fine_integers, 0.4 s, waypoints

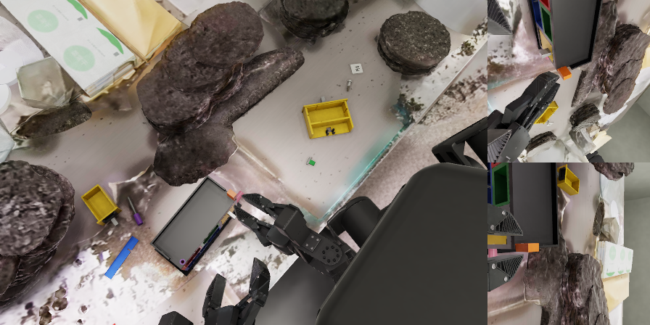R 293 -55 146, 86 9 -50, 11 -99 0, 25. L 209 44 195, 49 -74 -47, -31 -65 70, 108. Camera 178 68 946, 22 -23 -95, -72 -69 0
29259,-5511,14645,-26702,-1429,-15417,2528,20898,4353,19456,21447,-908,7554,10800

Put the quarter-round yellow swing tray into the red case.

29235,-5388,15038,-26639,-1364,-15482,2626,20892,4349,19456,21456,-919,7553,10768
